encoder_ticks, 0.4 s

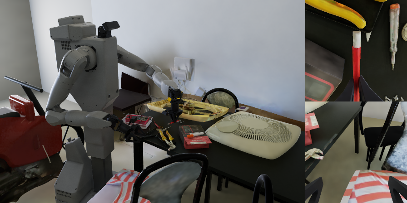R joints 31 -3 -2 126 -5 -27 -1, 438 -248 138, 92 -1 -39, -2 -100 -2, 89. L joints 50 43 -71 -95 -28 19 83, 546 138 102, 0 1 -100, -85 52 1, 7. Camera 978 -1608 907, -31 89 -34, 95 33 0
2405,2009,2025,3477,1989,1743,2041,89,2613,2533,1242,963,1727,2265,2995,7

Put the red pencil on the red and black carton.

2402,2009,2026,3476,1990,1740,2040,90,2672,2464,1244,1056,1732,2189,3015,0
